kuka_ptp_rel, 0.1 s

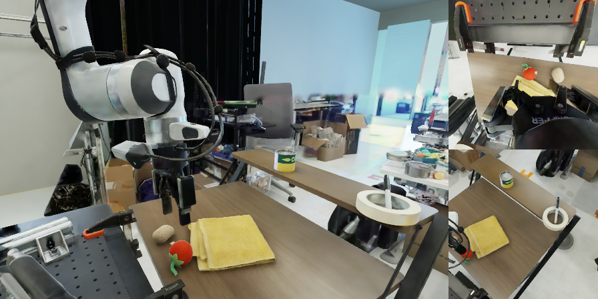R joints 3 20 5 -145 -33 161 34, 431 69 106, 0 -14 -99, -10 99 -14, 80. Camera 255 -410 391, 52 82 -25, 85 -53 0

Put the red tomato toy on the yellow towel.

PTP_REL {A1 0.19, A2 0.68, A3 -0.43, A4 0.27, A5 -0.55, A6 0.48, A7 0.38}
GRIP(79.5)
